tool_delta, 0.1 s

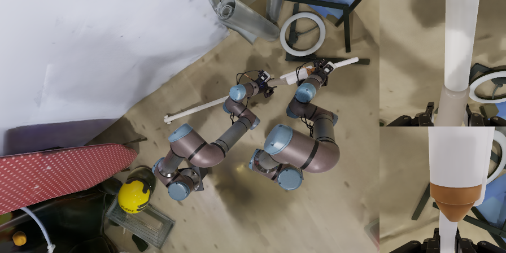R 297 1411 181, 42 78 46, -37 -31 87, 20. L 46 1474 115, 61 77 21, -31 -1 95, 43. Camera 1745, -30 95 -10, 95 30 0

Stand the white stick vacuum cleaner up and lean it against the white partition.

R499503497500500500480 L499502497500500500460
